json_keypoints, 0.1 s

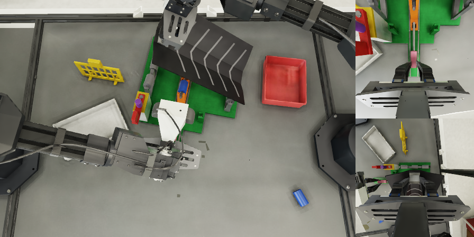R 244 19 198, 8 34 -94, 98 -21 1, 32. L 5 20 44, 34 -6 -94, -20 -98 -1, 20. Camera -146 -1 780, 30 0 -95, -1 -100 0
{"right": {"points": [233.7, -21.9, 310.6, 218.2, 24.8, 198.1, 269.0, 13.9, 198.6]}, "left": {"points": [-35.7, 27.4, 157.2, 0.8, 0.8, 44.2, 8.9, 39.6, 44.6]}}

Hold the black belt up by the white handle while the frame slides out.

{"right": {"points": [233.7, -22.1, 310.9, 233.8, 21.2, 198.6, 253.4, 17.0, 198.7]}, "left": {"points": [-43.5, 30.6, 157.8, -4.3, 12.6, 45.4, -0.1, 32.1, 45.5]}}
